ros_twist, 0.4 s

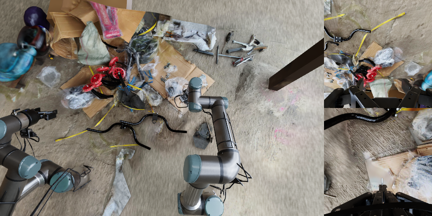R 652 -248 95, -1 0 -100, 76 65 -1, 3. L 377 515 430, 50 1 -87, -2 100 0, 88. Camera 228 -118 1344, 26 4 -96, 14 -99 0

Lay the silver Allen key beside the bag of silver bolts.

right_twist: {linear: {x: 0.001, y: -0.009, z: 0.040}, angular: {x: 0.00, y: 0.00, z: 0.00}}
right_gripper: {position: 0.000}
left_twist: {linear: {x: 0.000, y: 0.000, z: 0.000}, angular: {x: 0.00, y: 0.00, z: 0.00}}
left_gripper: {position: 0.088}
